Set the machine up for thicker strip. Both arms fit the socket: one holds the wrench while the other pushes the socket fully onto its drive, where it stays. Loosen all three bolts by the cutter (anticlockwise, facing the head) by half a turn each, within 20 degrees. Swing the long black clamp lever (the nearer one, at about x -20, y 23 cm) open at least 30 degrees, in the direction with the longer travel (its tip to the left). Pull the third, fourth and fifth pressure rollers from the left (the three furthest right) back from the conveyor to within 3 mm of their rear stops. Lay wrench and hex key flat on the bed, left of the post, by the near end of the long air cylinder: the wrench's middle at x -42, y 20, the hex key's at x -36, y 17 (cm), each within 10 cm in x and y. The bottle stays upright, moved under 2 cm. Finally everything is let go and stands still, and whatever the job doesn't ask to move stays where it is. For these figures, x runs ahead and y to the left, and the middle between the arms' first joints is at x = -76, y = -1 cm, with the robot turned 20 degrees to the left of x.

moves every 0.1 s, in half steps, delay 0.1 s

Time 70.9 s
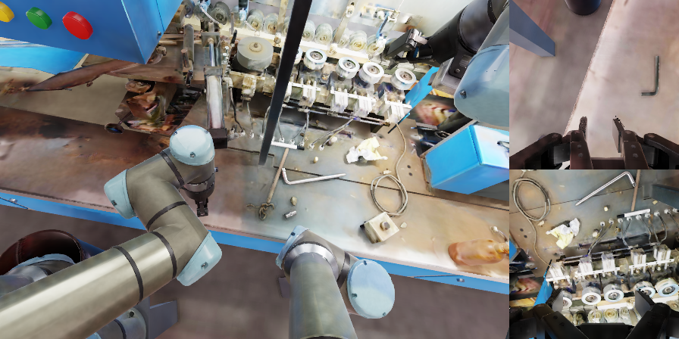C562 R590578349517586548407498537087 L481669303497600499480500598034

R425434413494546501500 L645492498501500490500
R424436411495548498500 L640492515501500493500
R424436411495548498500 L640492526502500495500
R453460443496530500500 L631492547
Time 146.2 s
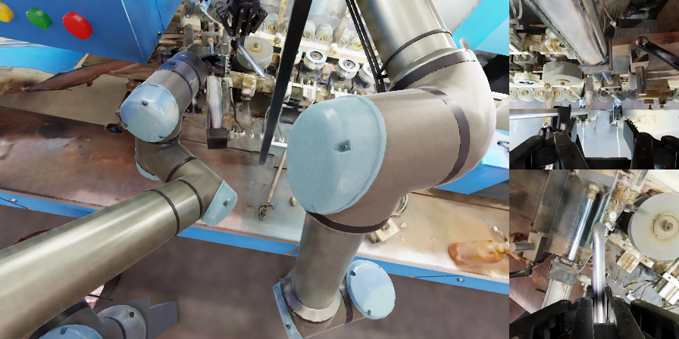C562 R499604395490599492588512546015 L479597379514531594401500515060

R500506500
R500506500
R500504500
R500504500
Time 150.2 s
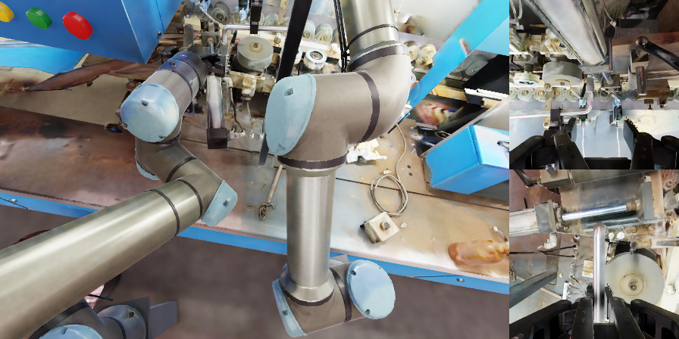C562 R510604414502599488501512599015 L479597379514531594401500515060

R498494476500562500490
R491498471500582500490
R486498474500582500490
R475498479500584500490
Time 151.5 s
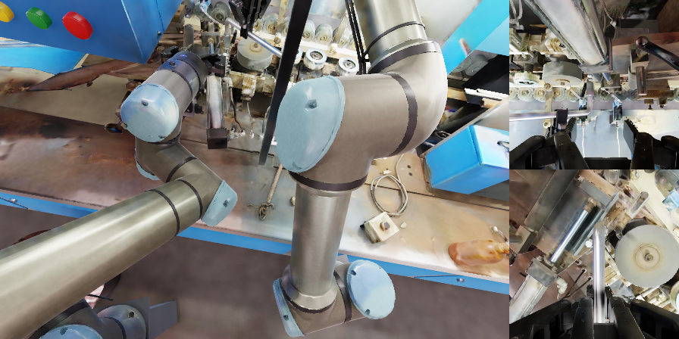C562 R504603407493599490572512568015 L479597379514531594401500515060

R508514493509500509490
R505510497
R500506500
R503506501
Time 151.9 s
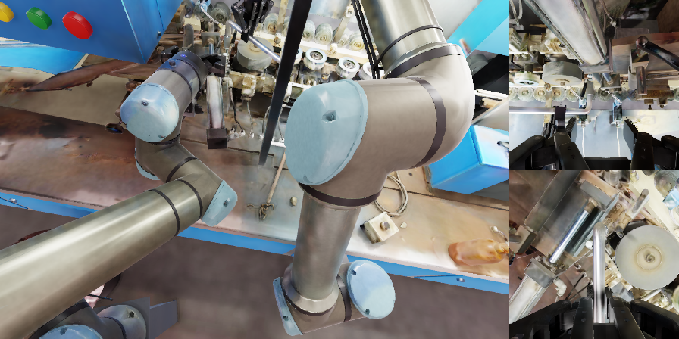C562 R505605406489599494572512569015 L479597379514531594401500515060

R503504501
R503506501
R502506499
R501506502
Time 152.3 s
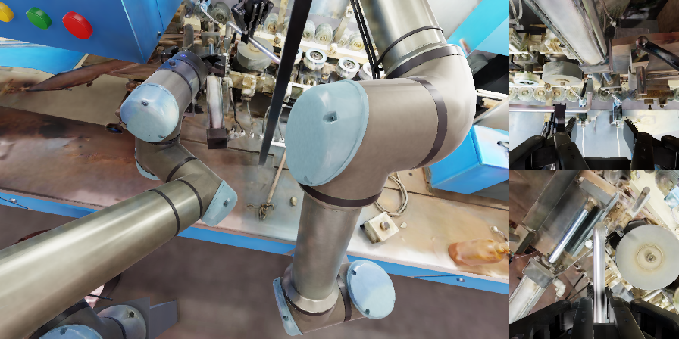C562 R505606406489599494572512569015 L479597379514531594401500515060

R501504502
R501506502499500498490
R499506503496500497490
R497504504493500495490
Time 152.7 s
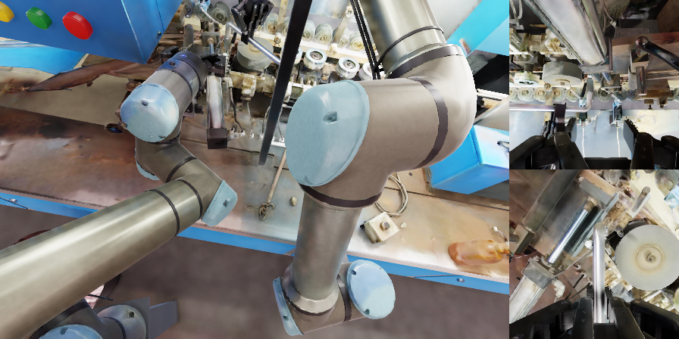C562 R505606406489599494572512569015 L479597379514531594401500515060

R496502505493500495490
R497504504493500492490
R506504515495482496490
R513502525498466496490
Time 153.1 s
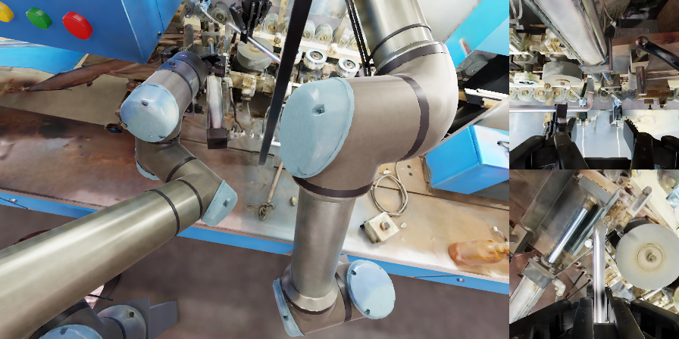C562 R505606407492599491572512569015 L479597379514531594401500515060

R520502532500452500490
R521504530500454500490
R519506531498454501490
R517506532498454501490
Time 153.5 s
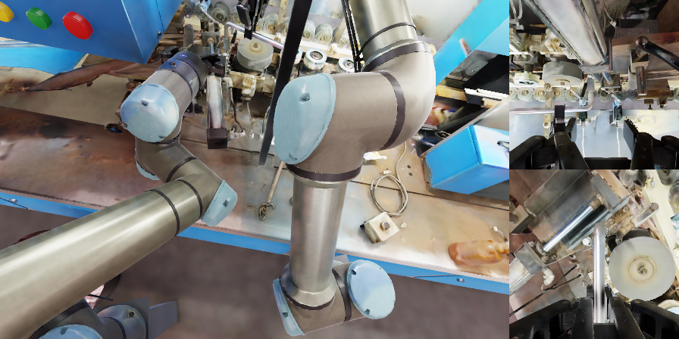C562 R508606412495599489551512585015 L479597379514531594401500515060

R515506533499454498490
R514504534499452498490
R510504522499470498490
R504502511500486500490
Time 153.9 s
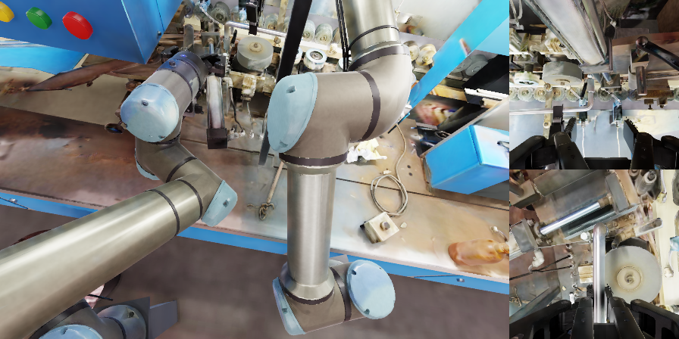C562 R510606417499599488524512596015 L479597379514531594401500515060

R499500494500510500490
R498494488500520500490
R497488486500522500490
R497486490500516500490
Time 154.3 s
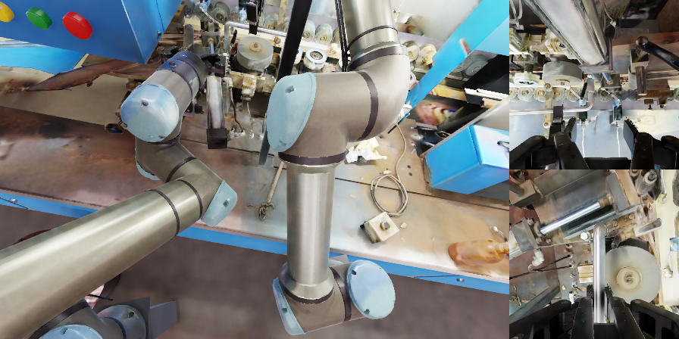C562 R510606417499599488528512595015 L479597379514531594401500515060

R498484492500512500490
R498484492500512500490
R488490474500538500490
R479496457500564500490
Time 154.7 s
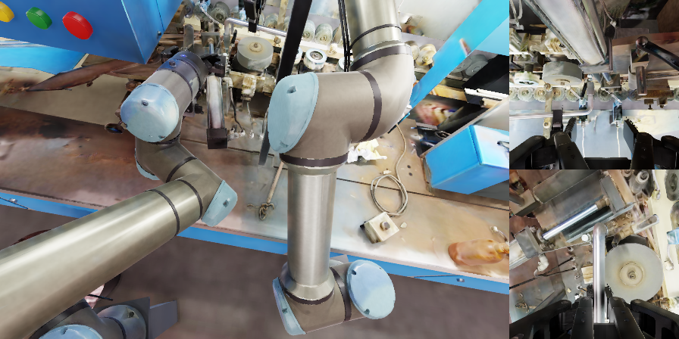C562 R509603415498599488538512592015 L479597379514531594401500515060

R464500447500584500490
R460500451500584500490
R451500461500584500490
R449500464500584500490
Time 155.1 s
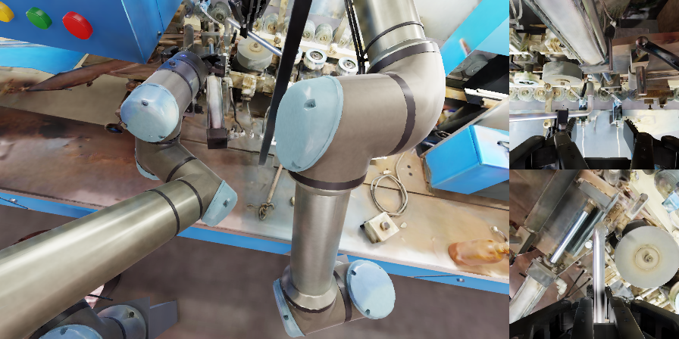C562 R503603407492599490577512563015 L479597379514531594401500515060

R443500474500582500490
R441502480500582500490
R462500489500552500490
R484500495500524500490
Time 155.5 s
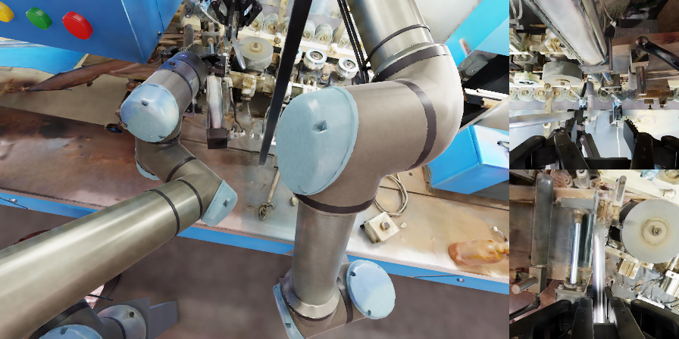C562 R493603402489599496598512518015 L479597379514531594401500515060

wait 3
R500504500
R499508498
R499508498
R499506498
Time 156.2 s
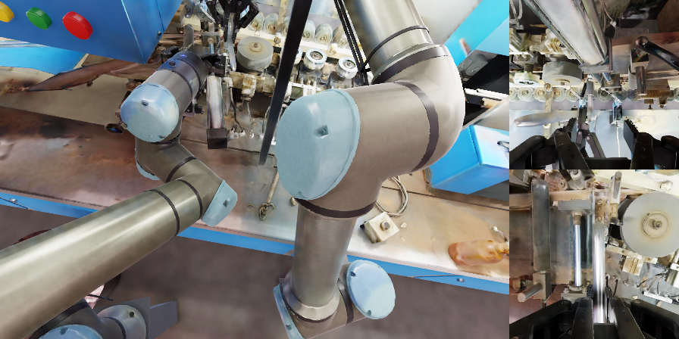C562 R492604401489599496598512513015 L479597379514531594401500515060

R500504500
R500506500
R500504500
R500504500
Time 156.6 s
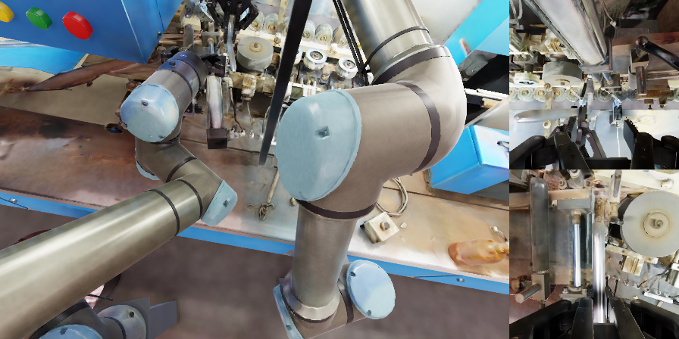C562 R492605401489599496599512512015 L479597379514531594401500515060

R500504500
R500506500
R499506498
R500506500
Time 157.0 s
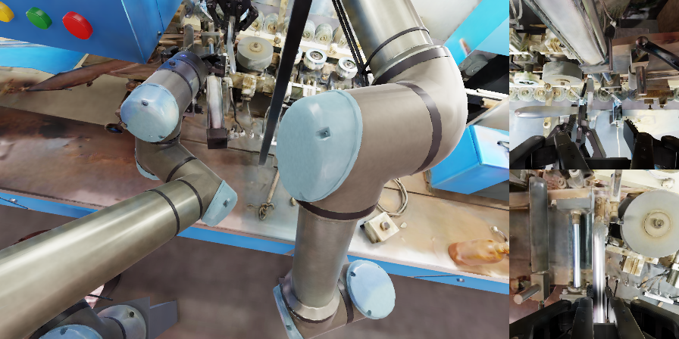C562 R492605401488599496598512512015 L479597379514531594401500515060

R500506500
R500506500
R500506500
R500504500
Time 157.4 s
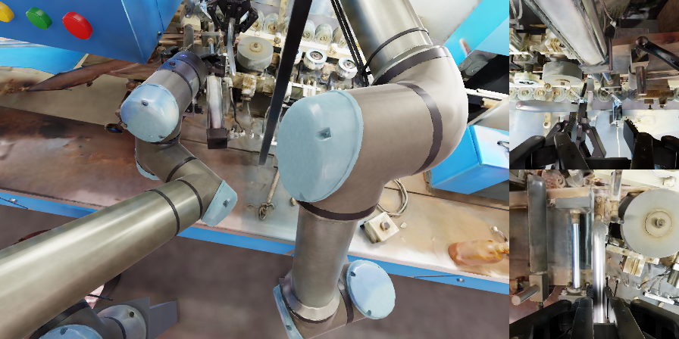C562 R492606401488599496599512512015 L479597379514531594401500515060

R512502505500484500490
R524500510500468500490
R532498512500456500490
R532502512500458500490
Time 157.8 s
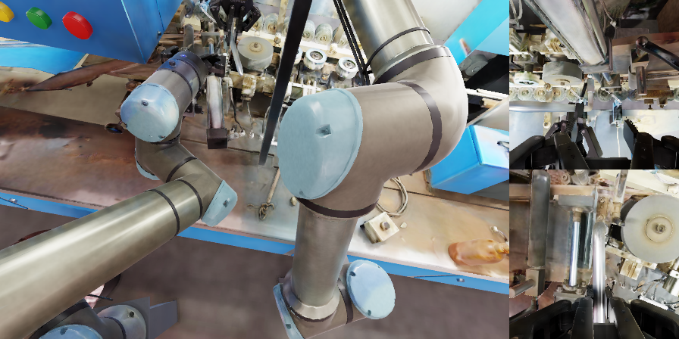C562 R495606402489599495596512524015 L479597379514531594401500515060

R530502513500458500490
R529504516500458500490
R528504519500456500490
R528504519500458500490
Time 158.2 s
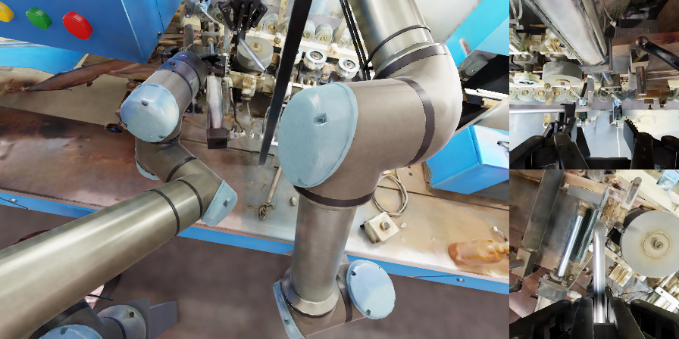C562 R500606404490599492586512549015 L479597379514531594401500515060

R527504520500458500490
R525504521500458500490
R522504524499456498490
R521502525499456498490
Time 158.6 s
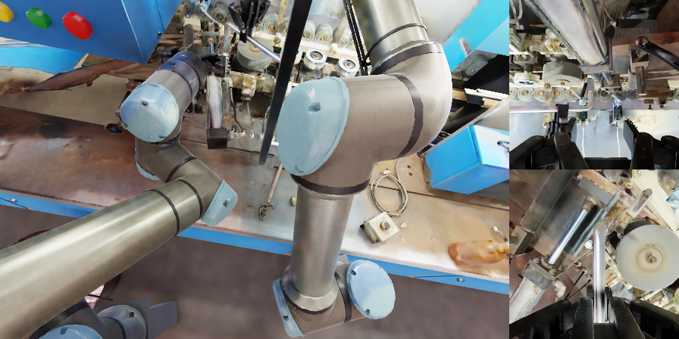C562 R505606408493599490570512570015 L479597379514531594401500515060

R520502528500458500490
R520504528500458500490
R518504529500458500490
R516504530499456498490
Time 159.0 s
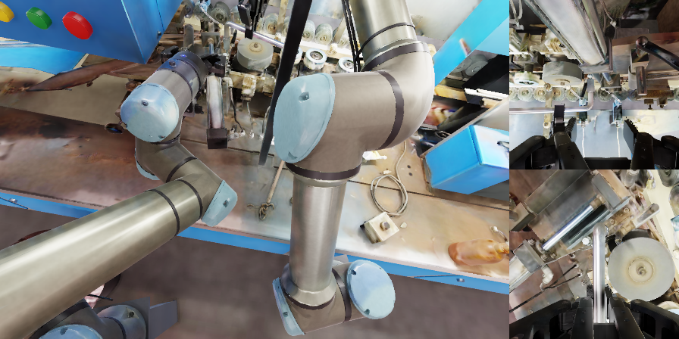C562 R508606412496599489549512587015 L479597379514531594401500515060

R513504532498456501490
R511504533500458500490
R507504521500474500490
R505504509499488498490
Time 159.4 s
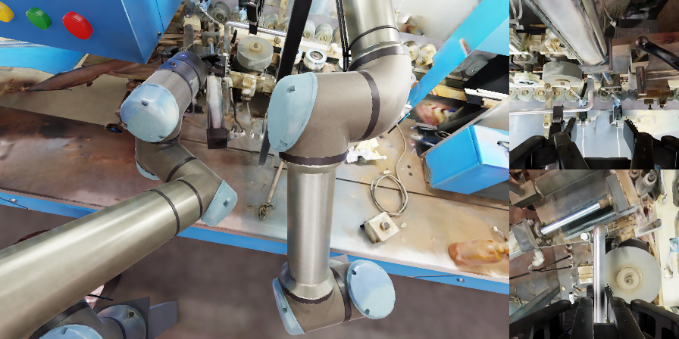C562 R510606418499599488524512596015 L479597379514531594401500515060

R499500494499510498490
R497496486500520500490
R494490485500522500490
R496484489500514500490
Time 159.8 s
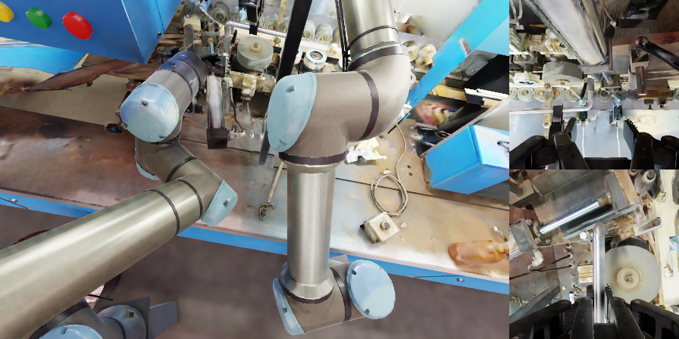C562 R510606417499599488529512595015 L479597379514531594401500515060

R496484493500510500490
R496490493500512500490
R486490474500538500490
R477494458500564500490
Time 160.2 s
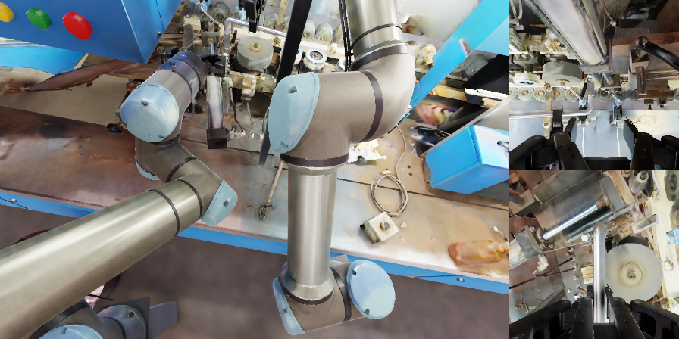C562 R509603415497599488538512592015 L479597379514531594401500515060

R464500447500584500490
R458500452500584500490
R452500458500584500490
R449500464500582500490
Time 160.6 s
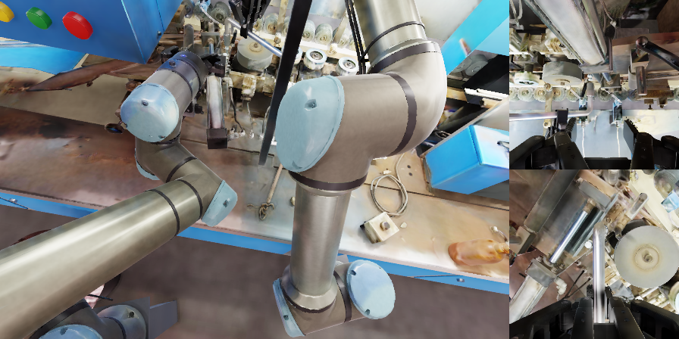C562 R503603407492599491577512563015 L479597379514531594401500515060

R443500474500584500490
R438500479500584500490
R459500488500554500490
R483500493500522500490
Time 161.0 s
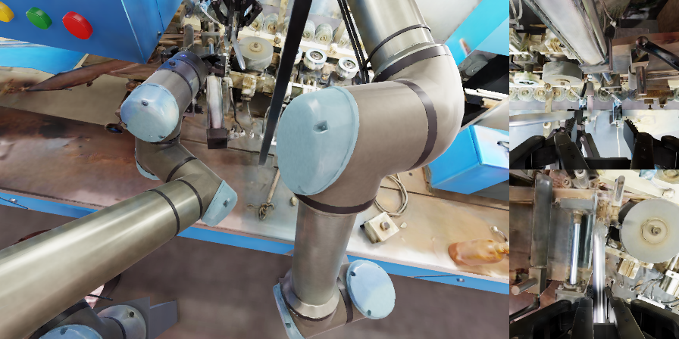C562 R493603402489599496598512517015 L479597379514531594401500515060

hold
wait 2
R500502500
R502506499
R502508499
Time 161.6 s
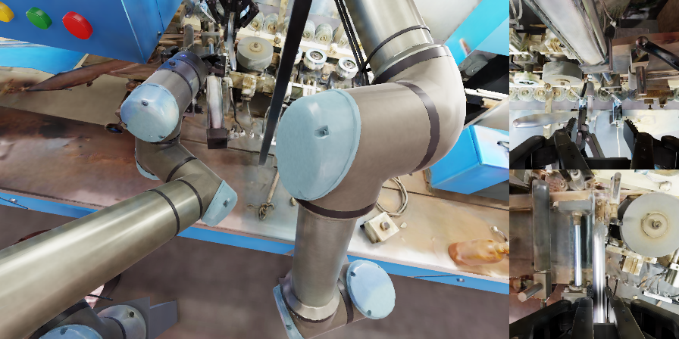C562 R492603401488599496598512512015 L479597379514531594401500515060

R500506500
R500504500
R500504500
R500506500
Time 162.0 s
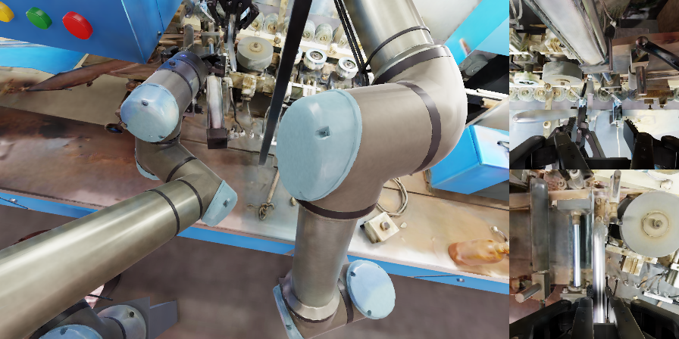C562 R492604401488599496598512512015 L479597379514531594401500515060

R500504500
R500504500
R500504500
R500504500
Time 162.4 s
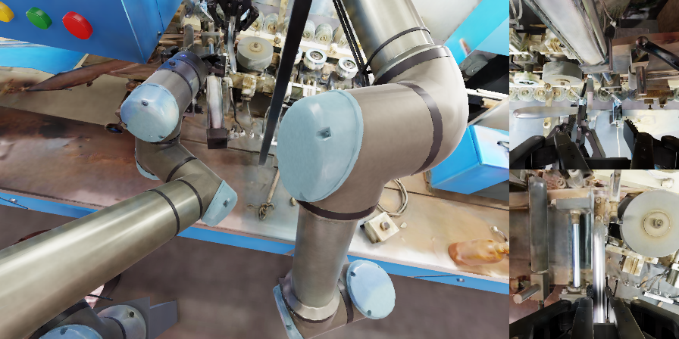C562 R492605401488599496598512512015 L479597379514531594401500515060

R500506500
R500506500
R500506500
R500504500
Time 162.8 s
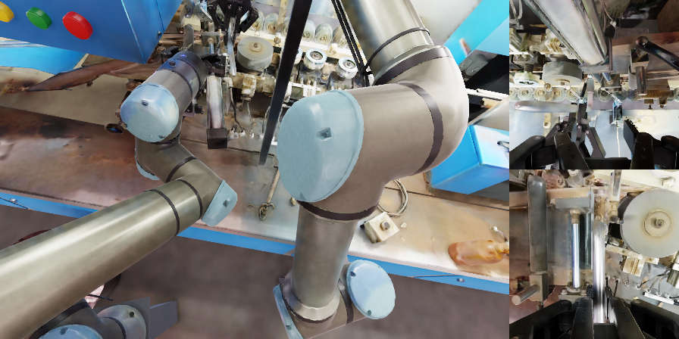C562 R492606401488599496598512512015 L479597379514531594401500515060

R500504500
R510502506500484500490
R521500509500468500490
R530498513500456500490
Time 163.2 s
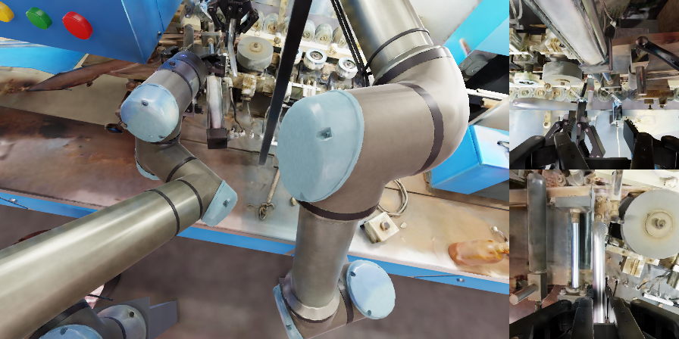C562 R493607402488599496598512518015 L479597379514531594401500515060

R531502511500458500490
R530502513500458500490
R528502514500458500490
R527502517500456500490
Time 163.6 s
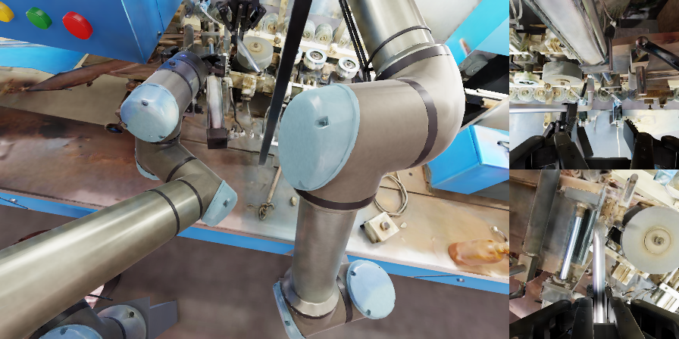C562 R499606404490599493589512543015 L479597379514531594401500515060

R526502518500458500490
R525502521500458500490
R525502521500458500490
R524504523500456500490
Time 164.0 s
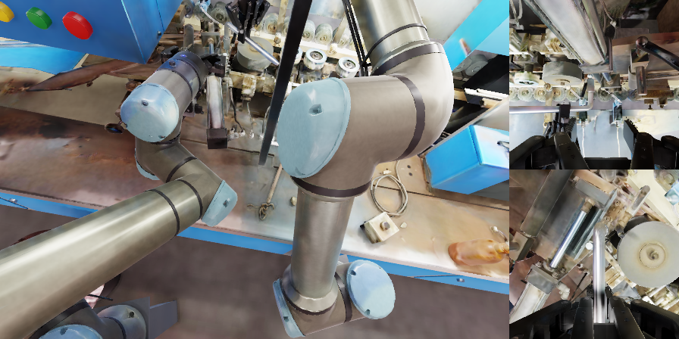C562 R503606407492599490575512565015 L479597379514531594401500515060

R522504524500456500490
R519504526499456498490
R517502527499458498490
R516502530500458500490
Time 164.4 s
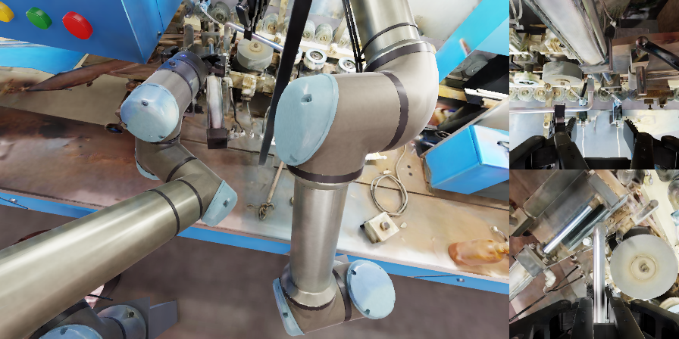C562 R507606411495599489554512583015 L479597379514531594401500515060

R515504531500458500490
R513504532500456500490
R510504531499458498490
R506502519500472500490
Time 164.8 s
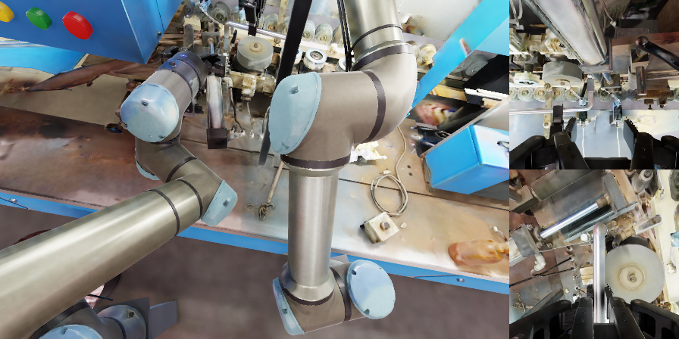C562 R510606416498599488530512595015 L479597379514531594401500515060

R502502508500488500490
R499498494500510500490
R495492487500520500490
R496488484500522500490
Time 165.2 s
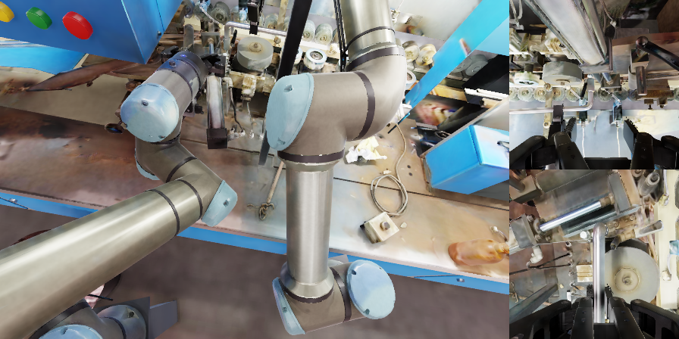C562 R510606418499599487525512596015 L479597379514531594401500515060

R496484489500516500490
R496484493500512500490
R496484493500512500490
R487494475500538500490
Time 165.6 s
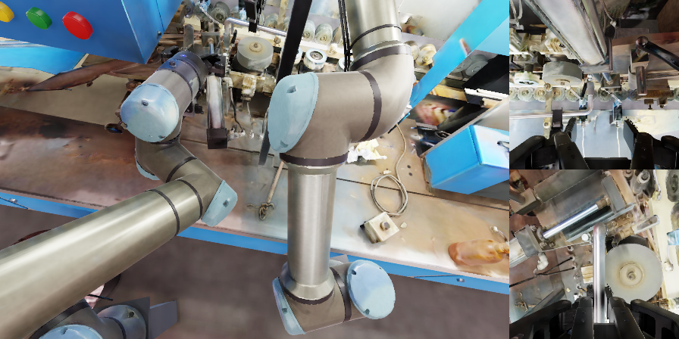C562 R510603415498599488535512593015 L479597379514531594401500515060

R477496458500564500490
R464498447500584500490
R458498452500582500490
R450500459500584500490
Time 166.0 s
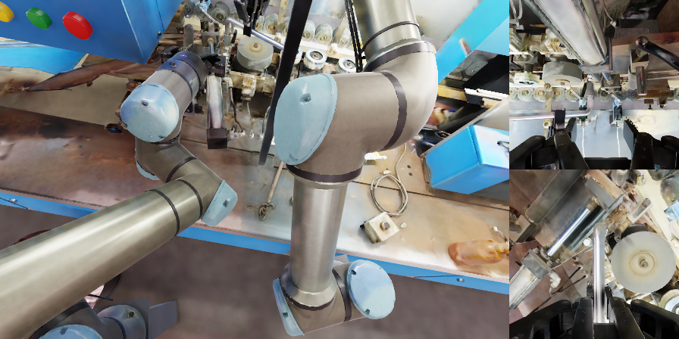C562 R505603409493599489567513573015 L479597379514531594401500515060

R446500463502584499490
R442500473500584500490
R440500478500582500490
R460498490500552500490
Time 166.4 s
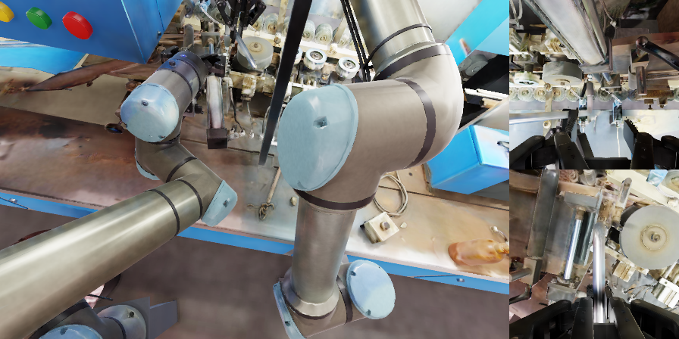C562 R496603403489599494595512528015 L479597379514531594401500515060

R481500494500522500490
hold
hold
hold
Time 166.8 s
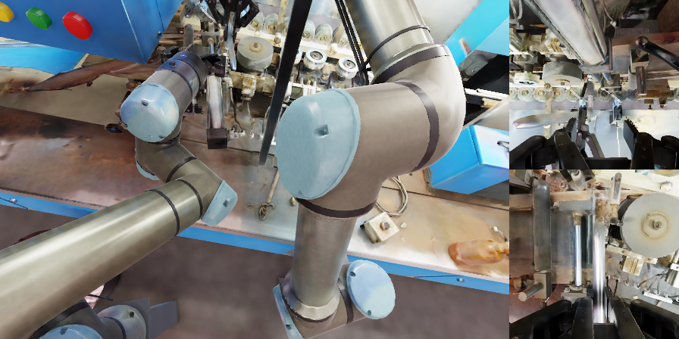C562 R492603402488599496598512513015 L479597379514531594401500515060

hold
R499504498
R499506498
R499508498
R499504498
hold
R500502500
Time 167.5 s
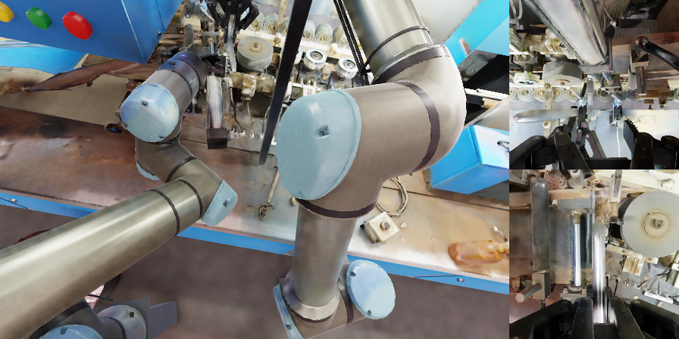C562 R492604401488599496598512513015 L479597379514531594401500515060

R500502500
R500504500
R499502498
R499504498
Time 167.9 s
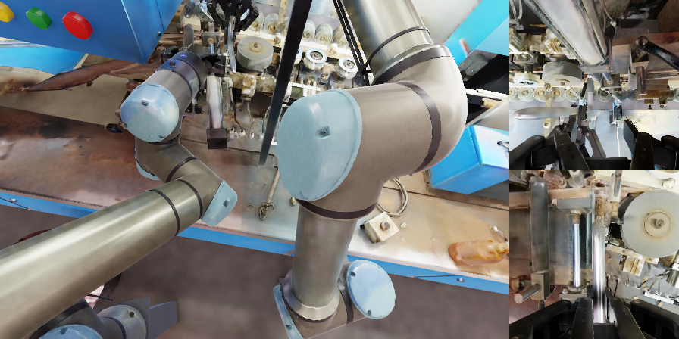C562 R492605401488599496598512513015 L479597379514531594401500515060

R500504500
R500504500
R500504500
R500504500
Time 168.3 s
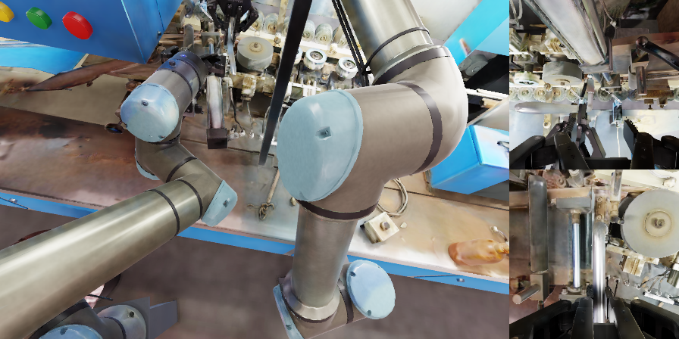C562 R492606401488599496598512513015 L479597379514531594401500515060

R500504500
hold
R509500504502486499490
R521496509502470499490
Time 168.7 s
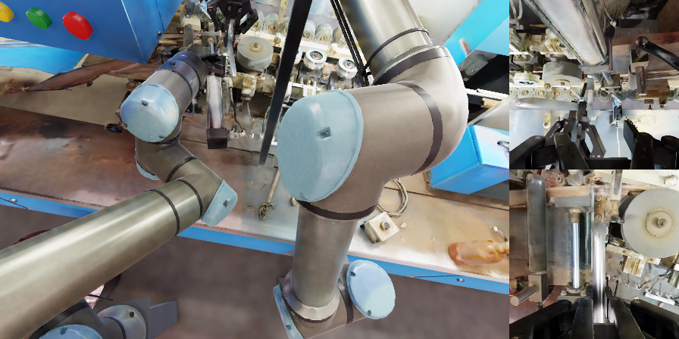C562 R492607401488599496598512514015 L479597379514531594401500515060

R529496512500460500490
R529500512500460500490
R527502512500460500490
R528502514500458500490
